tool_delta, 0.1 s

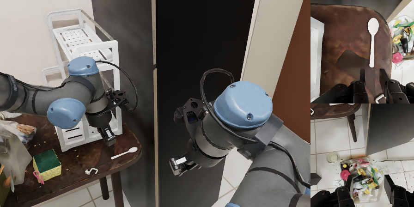R 83 508 438, -17 91 38, 91 0 41, 48. L -155 623 641, 12 99 10, 54 2 -84, 23. Camera 698, 0 58 81, 100 0 0

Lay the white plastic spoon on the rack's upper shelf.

R500500500500500500499 L521505507497503504500
